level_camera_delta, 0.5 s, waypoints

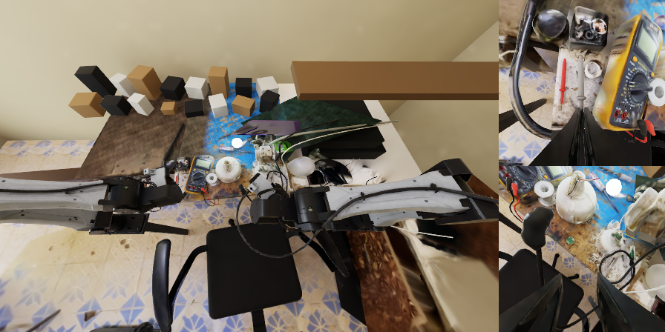R 51 522 150, -33 79 51, 68 -17 71, 44. L -303 594 193, 4 86 52, 96 -18 23, 7. Camera 657, 1 89 45, 100 -1 0

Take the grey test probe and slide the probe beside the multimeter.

R541537514481535504503 L490531510502498504493
